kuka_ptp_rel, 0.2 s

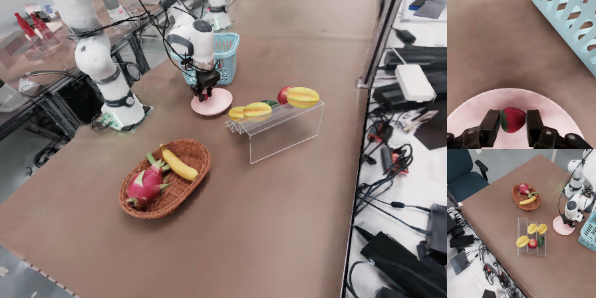R joints 40 7 -8 -152 25 147 -145, 303 222 25, -24 11 -97, 42 91 0, 32. Camera 880 -591 706, -38 57 -73, 90 41 -15

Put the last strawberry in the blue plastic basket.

PTP_REL {A1 0.03, A2 -2.30, A3 -0.38, A4 -0.43, A5 -1.76, A6 -1.69, A7 1.55}
GRIP(0.4)
